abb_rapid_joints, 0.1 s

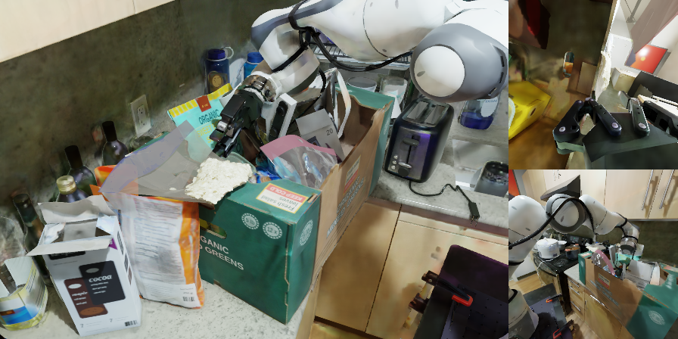R joints -8 40 -10 -81 73 71 -54, 641 97 330, -17 97 -17, -29 11 95, 58. Camera 216 569 720, 47 -67 -57, -82 -57 0
MoveAbsJ [-8.3,40.0,-9.8,-81.0,72.9,70.8,-53.6], vmax, fine, tool0;
g_MoveTo 57.8;

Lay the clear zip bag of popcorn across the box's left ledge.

MoveAbsJ [-8.1,39.2,-10.2,-81.7,72.5,71.1,-53.5], vmax, fine, tool0;
g_MoveTo 58.2;
